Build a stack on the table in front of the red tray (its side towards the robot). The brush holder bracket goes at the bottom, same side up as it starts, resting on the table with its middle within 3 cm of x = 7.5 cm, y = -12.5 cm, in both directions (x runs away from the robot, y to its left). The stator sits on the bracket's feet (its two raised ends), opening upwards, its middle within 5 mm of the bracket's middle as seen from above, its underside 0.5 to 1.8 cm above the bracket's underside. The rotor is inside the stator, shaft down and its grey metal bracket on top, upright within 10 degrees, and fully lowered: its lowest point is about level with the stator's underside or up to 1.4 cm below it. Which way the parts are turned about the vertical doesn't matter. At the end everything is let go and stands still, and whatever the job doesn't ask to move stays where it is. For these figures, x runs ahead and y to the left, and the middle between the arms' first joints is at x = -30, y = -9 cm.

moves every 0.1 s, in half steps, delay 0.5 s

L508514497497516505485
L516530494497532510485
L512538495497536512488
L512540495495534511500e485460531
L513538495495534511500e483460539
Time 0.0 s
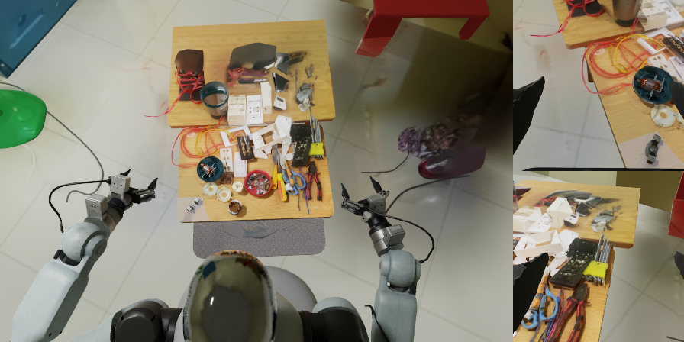C570 R576756337471524593596505529092e583762180 L407753339523558578596497474093e358710195

L512540495496536513500
L511538496496536513500
L512536497497536512500
L512536497497536512500
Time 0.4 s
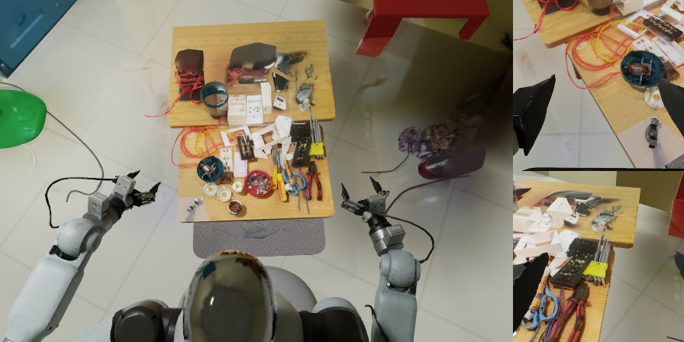C570 R576756337471524593596505529092e583762180 L412759338537562569587503450078e357707199

L512538495495536511500
L513536495495536511500
L512536497497536512500
L512536497497536512500
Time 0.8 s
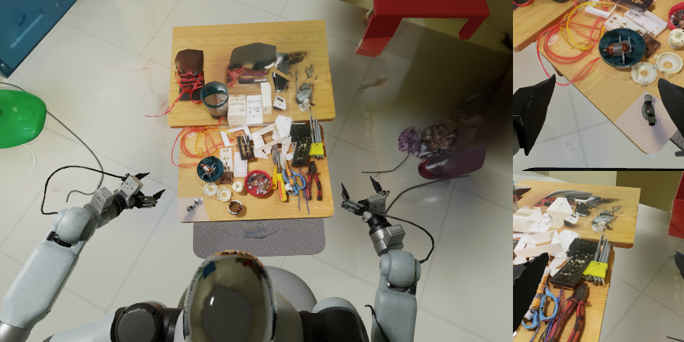C570 R576756337471524593596505529092e583762180 L416766337549568555569508428078e353702208

L512538497496536513500
L512536497496536513500
L515536496497536512500
L513536495497536512500
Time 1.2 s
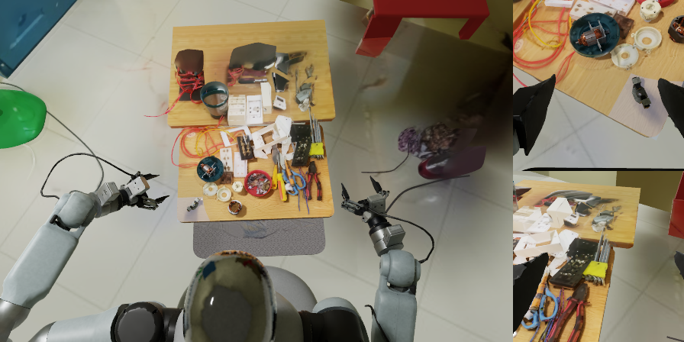C570 R576756337471524593596505529092e583762180 L420774335556574539547511412078e351702220

L514538494497538512500
L514538494495538511500
L514540494494536513500
L513540495496536513500
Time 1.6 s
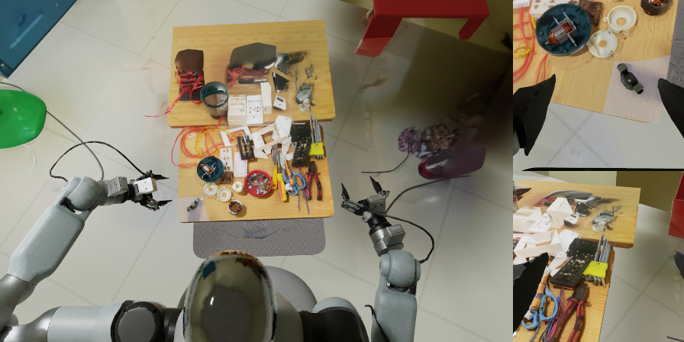C570 R576756337471524593596505529092e583762180 L423780335557579523524511404078e350702232

L514540494497536512500
L514540494495536511500
L514540494494536513500
L508524497498522508500
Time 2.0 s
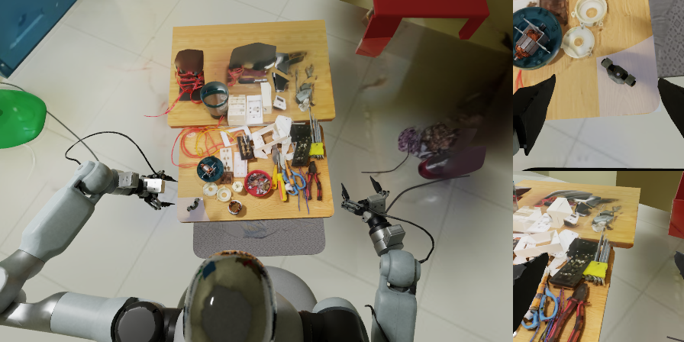C570 R576756337471524593596505529092e583762180 L427787333554584506495510401078e352703246

L506520496499518506500
L504524493496522507500e520490545
L512524495496524509500e524488552
L502514501497512505500
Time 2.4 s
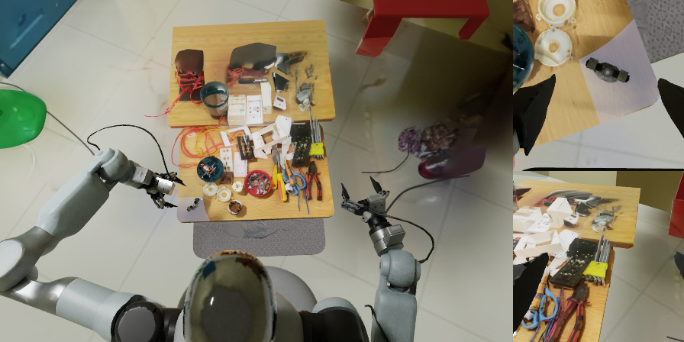C570 R576756337471524593596505529092e583762180 L432796332545589488465505406078e356703261

L500510500498510504500
L500512496498512504500
L506516496498514504500
L504516495497512505500
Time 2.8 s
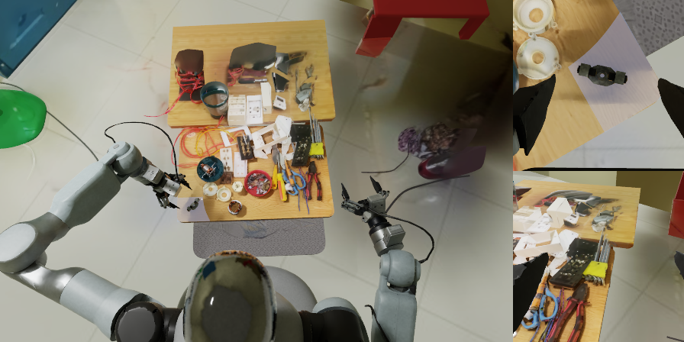C570 R576756337471524593596505529092e583762180 L434799331539590481453502412078e359703269

L502514496499512506500e517484528
L504512497500512504500e516482526
L500506500499506502500
hold
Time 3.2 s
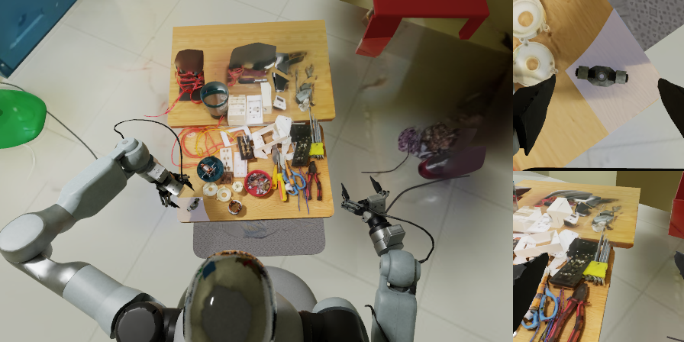C570 R576756337471524593596505529092e583762180 L435801331535591477446500416078e362702275

hold
hold
hold
hold
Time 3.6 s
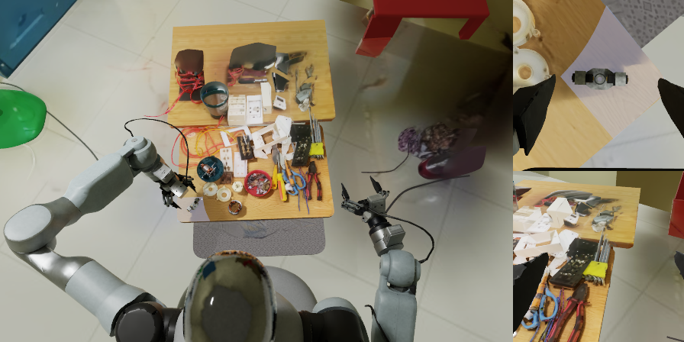C570 R576756337471524593596505529092e583762180 L436804331530592474439498421078e364701279

hold
L505524498
L512544499500502500500
L509542495
L504532500
L501530503
L501530498
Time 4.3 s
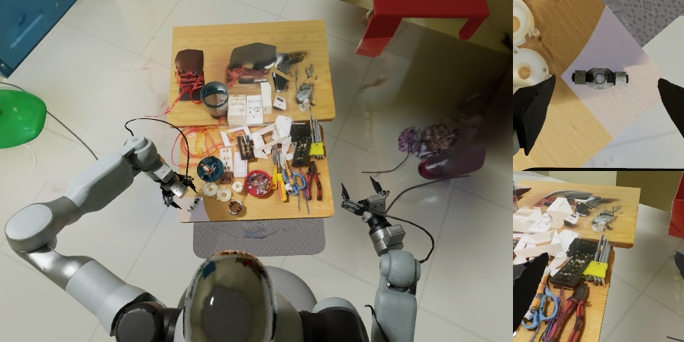C570 R576756337471524593596505529092e583762180 L436805331530592474439498421078e365701280

L501524498e509496513
L502512501e508492511
L499508502
L501510503
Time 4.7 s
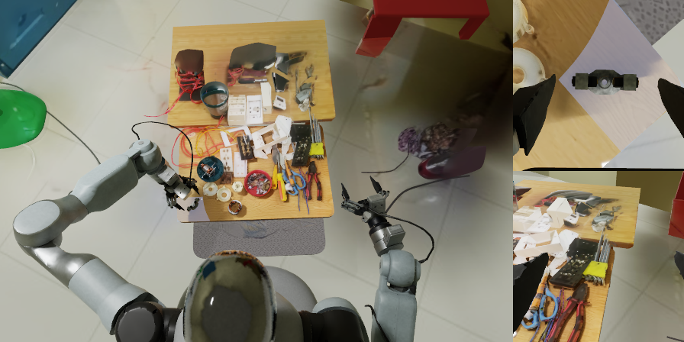C570 R576756337471524593596505529092e583762180 L438812331530592474438498421078e367703282

L500514500
L500516500
L500516500
L500512500
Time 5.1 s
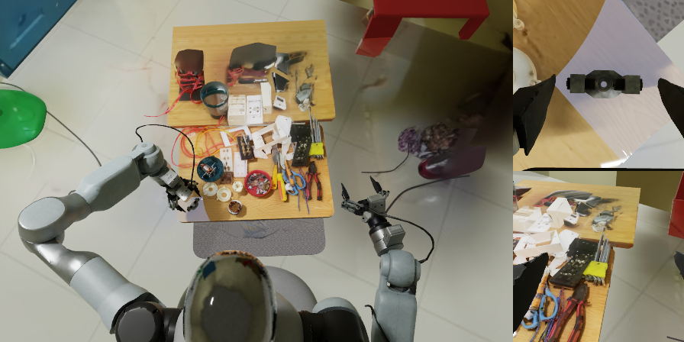C570 R576756337471524593596505529092e583762180 L438816330530592473438497421078e368704284

L500506500
hold
hold
hold
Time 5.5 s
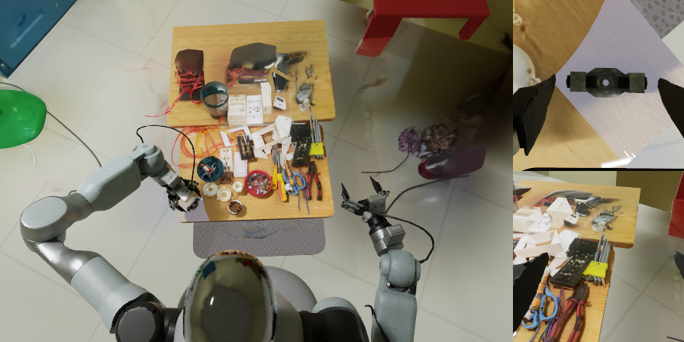C570 R576756337471524593596505529092e583762180 L438818331530592473438497421078e369704285

L500500500500502500460
L500500500500502500460
L500500500500500500460
L500500500500500500460
L500500500500500500460
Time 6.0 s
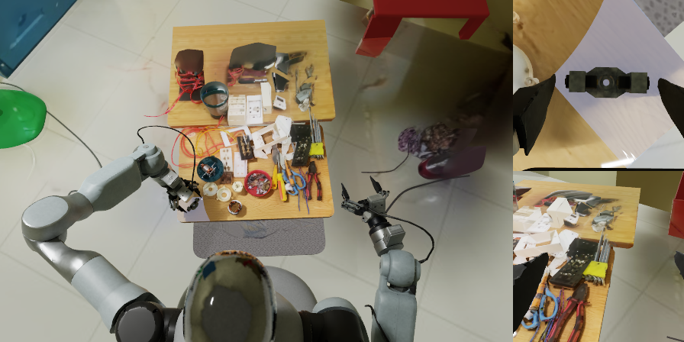C570 R576756337471524593596505529092e583762180 L438819331530592473438497421078e369705285

L500500500500500500460
L505468498500496500490
L512438499500492500490
L539434501500488500490
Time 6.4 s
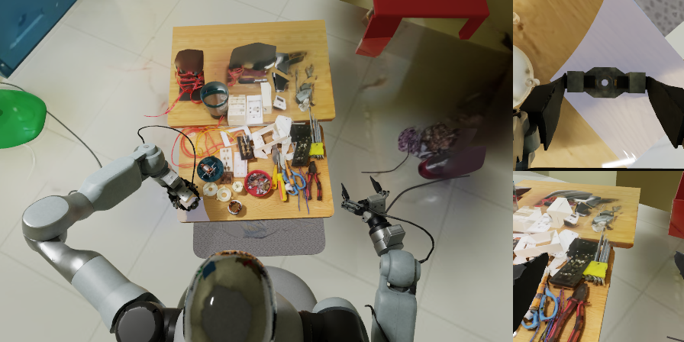C570 R576756337471524593596505529092e583762180 L438819331530592473438498422062e369705285

L563450499501486498490
L571460490501486498490
L547474494501492498490
L551484496501492498490
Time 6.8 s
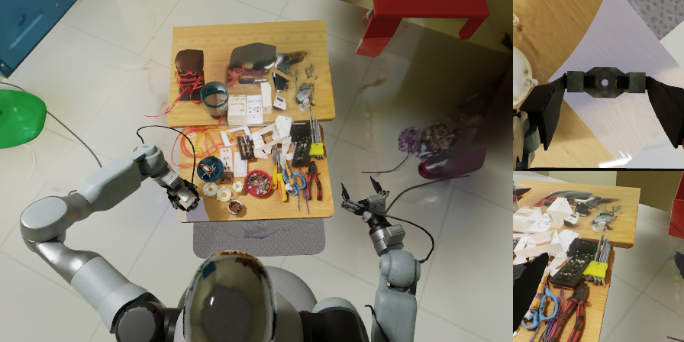C570 R576756337471524593596505529092e583762180 L438816330530592473440496420062e368704285

L564490496500484500490
L580488490500484500490
L555492491500492500490
L554494493501490498490
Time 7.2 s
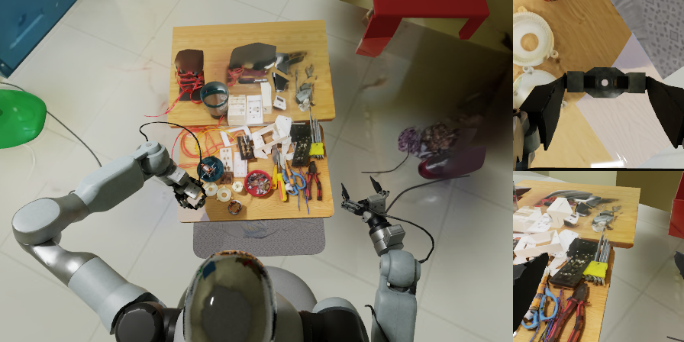C570 R576756337471524593596505529092e583762180 L449806329533592477448497414062e368701284

L564496496501484498490
L579494488499486497490
L555494491500492500490
L554494493500490500490
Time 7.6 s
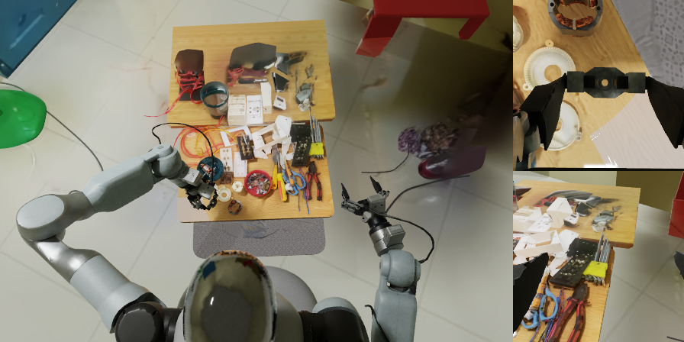C570 R576756337471524593596505529092e583762180 L459805329534592480457496410061e370700287

L565494494500484500490
L579494489499484497490
L554496490501492498490e526490524
L553502492500490500490e531488528
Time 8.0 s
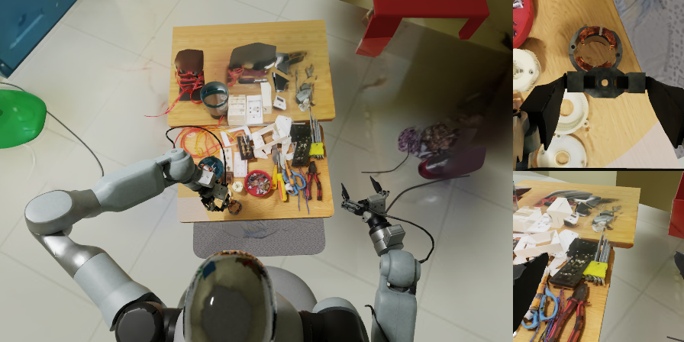C570 R576756337471524593596505529092e583762180 L472805328536592484467496406061e374702291

L560510496500486500490
L574514489500486500490
L549508491500490500490e535494528
L537518493499494497490e534484526
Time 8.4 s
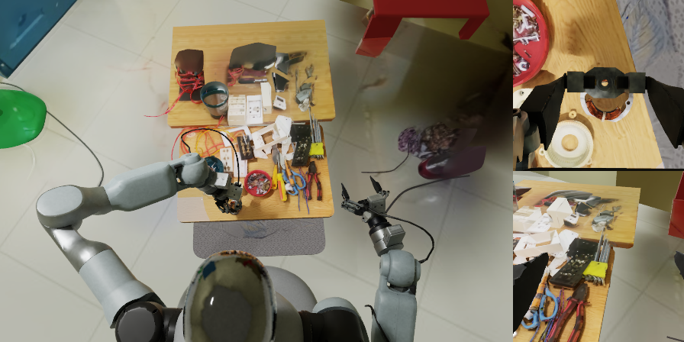C570 R576756337471524593596505529092e583762180 L483804327538592487477496403061e378704295

L521534502500494500490
L521540497
L520532496499496502490e531494519
L512518499e527476518
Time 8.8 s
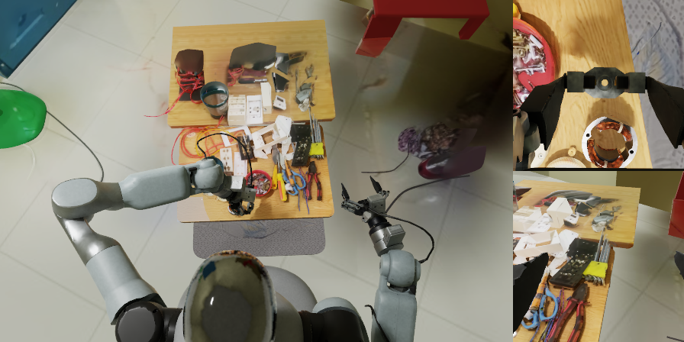C570 R576756337471524593596505529092e583762180 L496807325539592491487496401061e385705301

L501514503
L497516505
L499518502e517482511
L500516500e521474512
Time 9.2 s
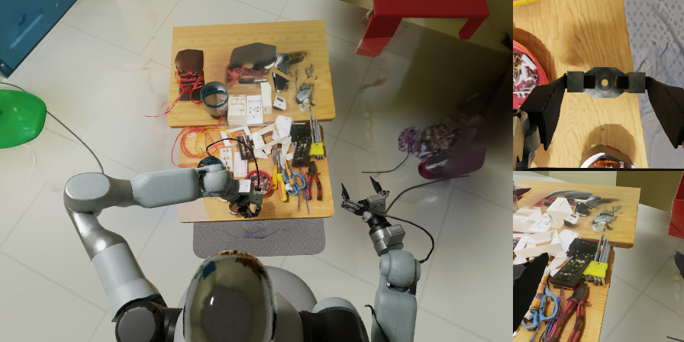C570 R576756337471524593596505529092e583762180 L500813325540592492491495401061e390704305

L497514505
L498514504
L499514502
L500510500e516480508
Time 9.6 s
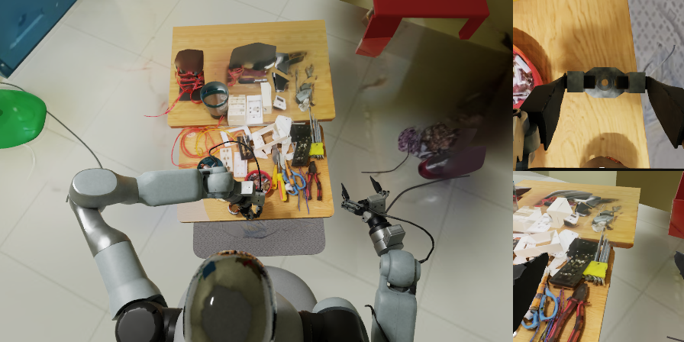C570 R576756337471524593596505529092e583762180 L501816325539592492491495401061e394702307

L499506502e516478508
L498502504
hold
hold
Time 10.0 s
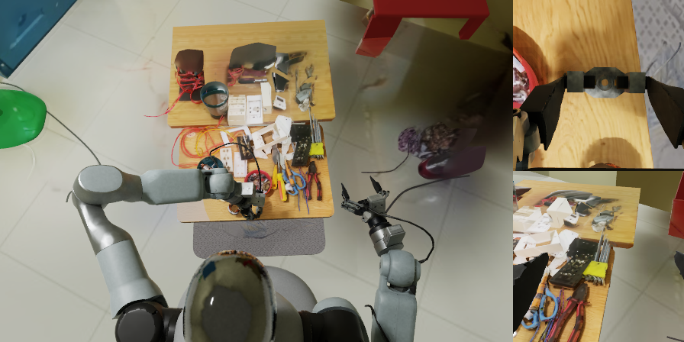C570 R576756337471524593596505529092e583762180 L500819325539592493491496401061e397700308

L497500501500498500514
L497500501500498500513
L498500499500500500511
L501500498500500500505
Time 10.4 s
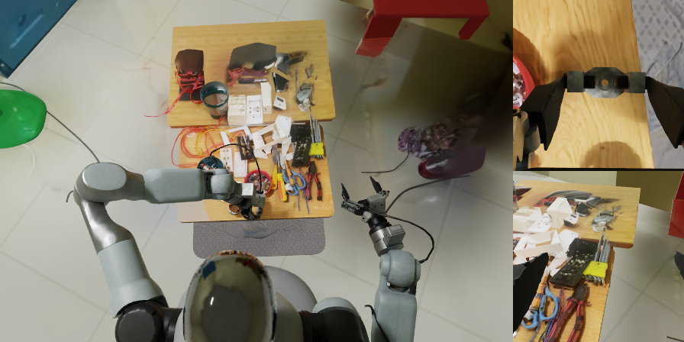C570 R576756337471524593596505529092e583762180 L501820325539592492491496401062e399698309

hold
hold
hold
L500470500500504500500
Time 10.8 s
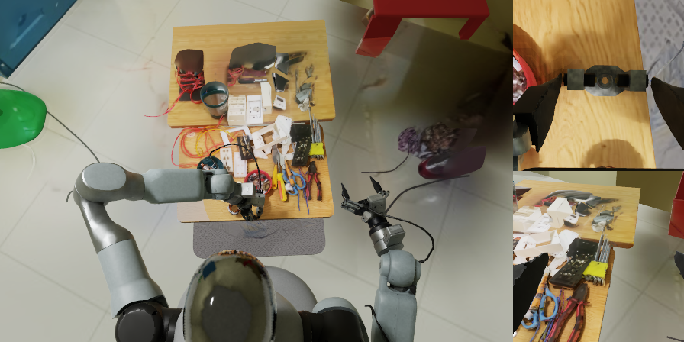C570 R576756337471524593596505529092e583762180 L500820326539592493491496400072e398698309

L500442500
L479422507503516499500
L456420503501528498500e479416474
L433448510503530499500e477432473
L430478511502526501500
L438496508499520502500
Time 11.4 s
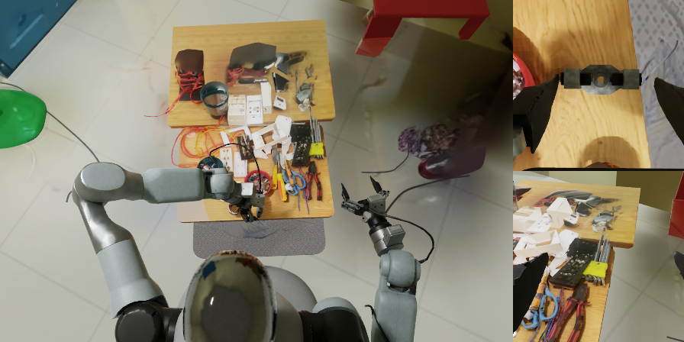C570 R576756337471524593596505529092e583762180 L500815325538592492490496401073e397694308

L468496511502510501500
L473500509502508501500
L471502504500510500500
L468502507500510500500
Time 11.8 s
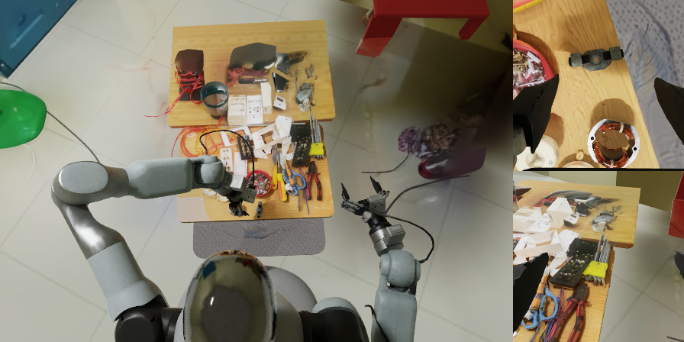C570 R576756337471524593596505529092e583762180 L492804326538591486471497404073e394683305

L474502507502508501500
L479502507502506501500
L482500505500506500500
L482500505500506500500
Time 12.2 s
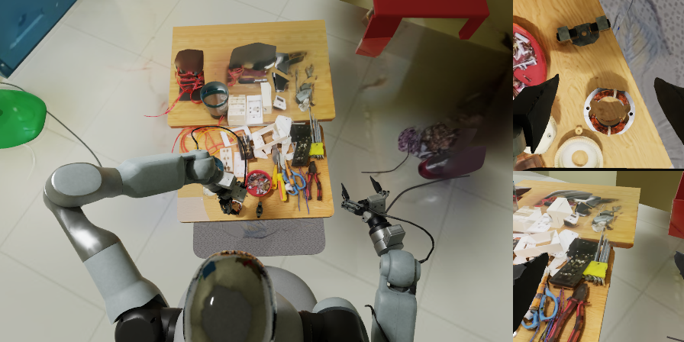C570 R576756337471524593596505529092e583762180 L484803326536592482462497407073e391681303

L484500506
L484500506500504500500
L487500505
L491500505
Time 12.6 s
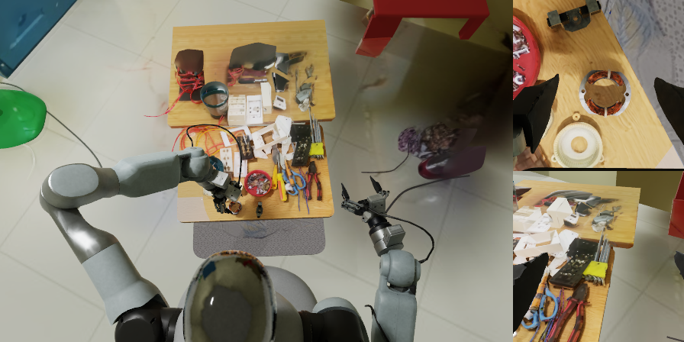C570 R576756337471524593596505529092e583762180 L480804327535592480456497410073e390681302

L496500503
hold
hold
L501522503
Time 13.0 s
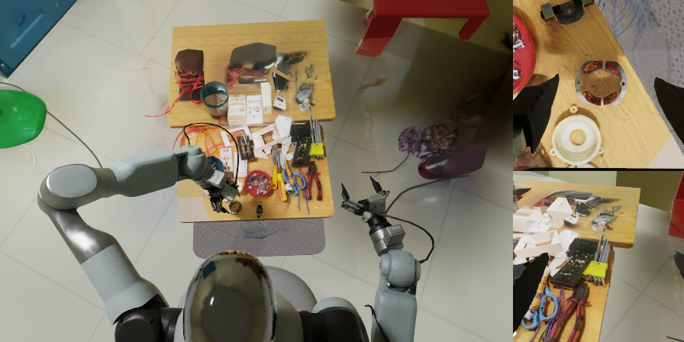C570 R576756337471524593596505529092e583762180 L477804327534592479453497412073e389681301

L504540502
L501540498500502500500
L503532499
L503528504
L503526499
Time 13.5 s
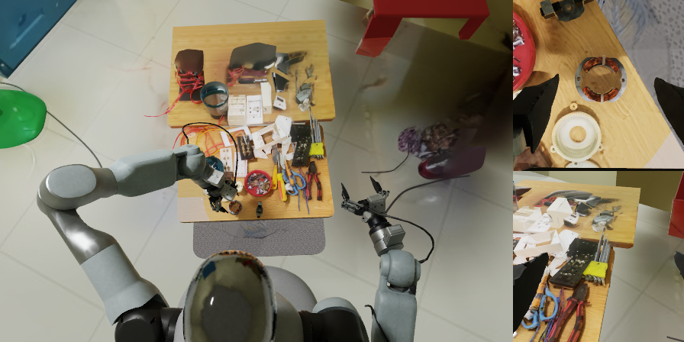C570 R576756337471524593596505529092e583762180 L477805328534592479454497411073e390682302

L502520501
L502516501
L502516501
L502516501
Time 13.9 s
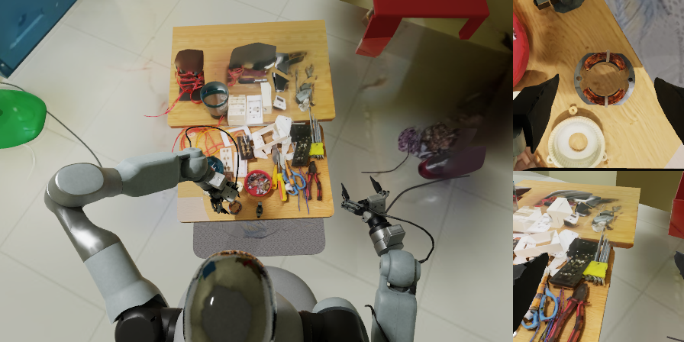C570 R576756337471524593596505529092e583762180 L478812328534592479453497412073e391685303

L502516501
L500514500
L500510500
L500504500
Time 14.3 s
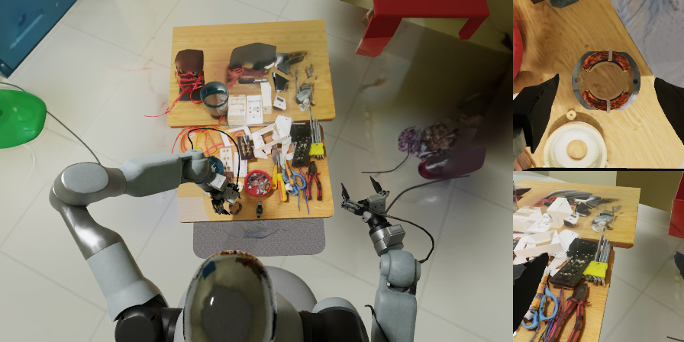C570 R576756337471524593596505529092e583762180 L478815328534592479453497412073e392687305

hold
hold
L502500501500500500460
L502500501500500500460
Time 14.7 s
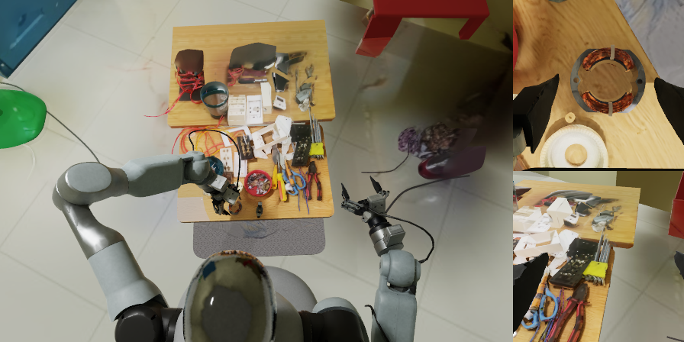C570 R576756337471524593596505529092e583762180 L478817328534592479453497412073e393688305

L500500500500500500460
L500500500500500500460
L500500500500500500460
L500500500500500500460
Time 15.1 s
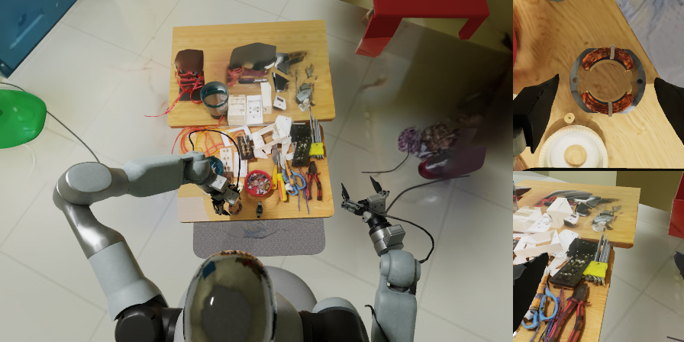C570 R576756337471524593596505529092e583762180 L478817328534592479453497412070e393689305

L503476499
L503450499
L530438499500486500490
L557442497503474499490
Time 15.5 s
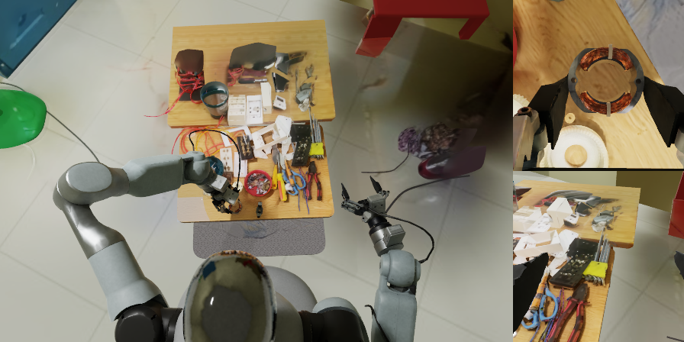C570 R576756337471524593596505529092e583762180 L478817328534592479453497412055e393688305

L572464488501472498490
L569480487501472498490
L545492489500484500490
L539496488498488499490
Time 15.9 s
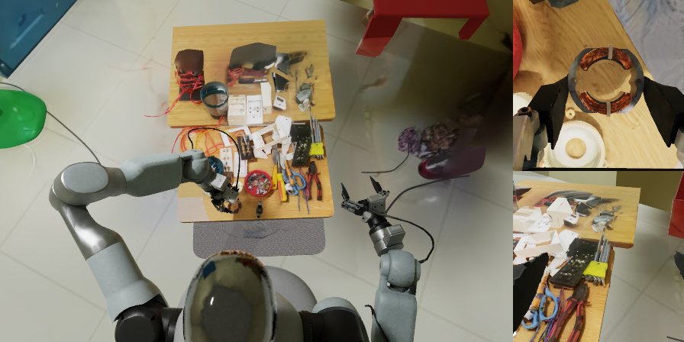C570 R576756337471524593596505529092e583762180 L479811328534592481457497410055e392686304

L540500495500484500490
L539500492501484498490
L533498492501488498490
L519496494500494500490e517488506
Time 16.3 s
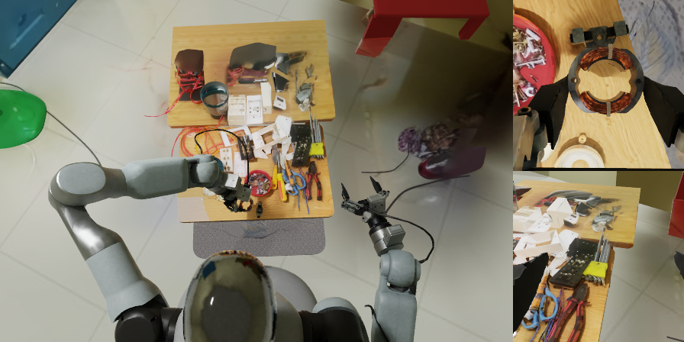C570 R576756337471524593596505529092e583762180 L490806327537592488475497403055e393685305

L516502494498496499490e521484508
L512506499
L507510499500496500490
L509510500
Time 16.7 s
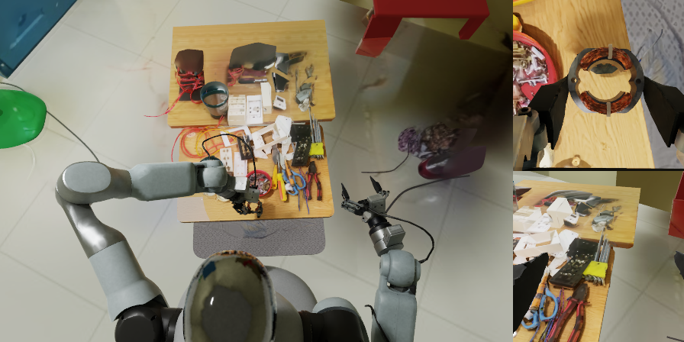C570 R576756337471524593596505529092e583762180 L496807327538592492485498401055e395686306

L510510498500496500490e519490507
L512508497500496500490e524486510
L506504501
hold
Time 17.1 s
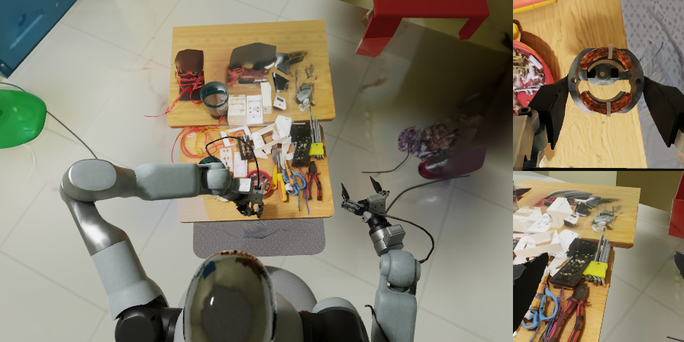C570 R576756337471524593596505529092e583762180 L499808326538592493489498401055e399685308

hold
hold
hold
L502504501
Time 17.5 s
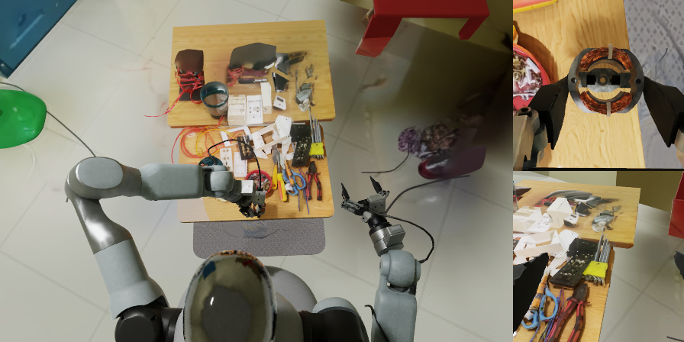C570 R576756337471524593596505529092e583762180 L500810325538592494491497400055e401685309

L502510501
L500514500
L500514500
L500514500e515494505
L499514502e515494505
L496510503
L498502504
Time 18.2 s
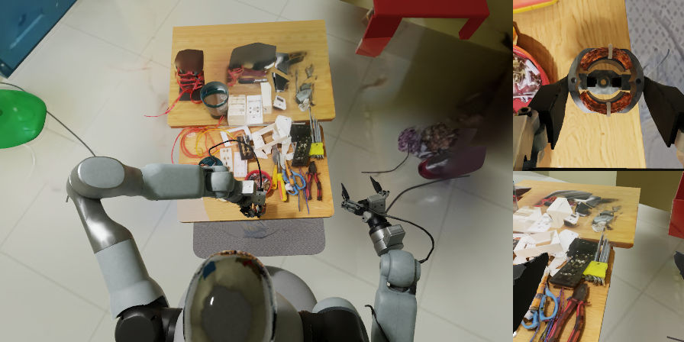C570 R576756337471524593596505529092e583762180 L501811325538592494491498400055e402685309

hold
hold
hold
L500502500500500500519
